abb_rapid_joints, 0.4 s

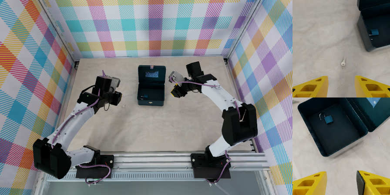R joints 17 92 70 -38 -25 -34, 357 -132 167, 32 53 -78, 84 -54 -2, 36. L joints -21 69 57 -39 -3 -2, 308 192 199, 60 -19 -78, -31 -95 -1, 31. Camera -165 9 966, 51 2 -86, -1 -100 -3
T_ROB_R: MoveAbsJ [16.9,91.9,70.1,-38.0,-24.8,-34.4], vmax, fine, tool0;
T_ROB_R: g_MoveTo 35.7;
T_ROB_L: MoveAbsJ [-20.6,69.3,57.3,-39.3,-2.5,-2.5], vmax, fine, tool0;
T_ROB_L: g_MoveTo 31.1;

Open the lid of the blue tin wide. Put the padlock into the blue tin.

T_ROB_R: MoveAbsJ [16.9,91.7,69.5,-36.6,-24.6,-34.3], vmax, fine, tool0;
T_ROB_R: g_MoveTo 35.5;
T_ROB_L: g_MoveTo 31.8;
